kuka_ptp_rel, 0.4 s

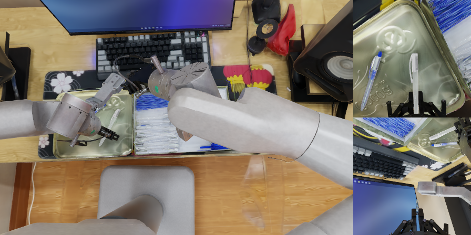R joints 85 61 -88 -126 -67 -37 26, 398 -62 234, 44 54 -72, -66 73 15, 4. L joints -69 32 95 -109 -148 35 77, 299 56 30, 5 -1 -100, -46 -89 -1, 8. Camera 164 -166 768, 23 0 -97, -2 -100 -1

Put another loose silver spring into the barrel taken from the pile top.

R: GRIP(0.0)
L: PTP_REL {A1 2.61, A2 0.37, A3 -3.44, A4 -0.57, A5 0.00, A6 1.12, A7 2.72}
L: GRIP(0.0)
